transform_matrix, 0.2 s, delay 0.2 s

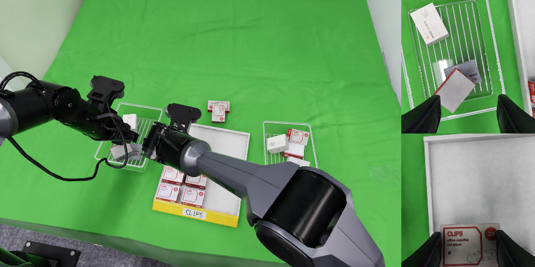R 319 53 80, 42 -3 -91, -11 -99 -2, 46. L 315 207 133, 31 -13 -94, -23 -97 6, 48. Camera 12 -38 689, 51 8 -85, 15 -99 0
right matrix: 0.902 -0.110 0.417 0.319 -0.106 -0.994 -0.031 0.053 0.418 -0.016 -0.908 0.080; gripper: 0.046
left matrix: 0.923 -0.233 0.306 0.315 -0.201 -0.971 -0.133 0.207 0.328 0.062 -0.943 0.133; gripper: 0.048

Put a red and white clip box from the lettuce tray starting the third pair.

right matrix: 0.870 -0.075 0.487 0.326 -0.067 -0.997 -0.035 0.064 0.488 -0.003 -0.873 0.078; gripper: 0.043
left matrix: 0.914 -0.222 0.338 0.328 -0.204 -0.975 -0.087 0.213 0.349 0.010 -0.937 0.128; gripper: 0.049
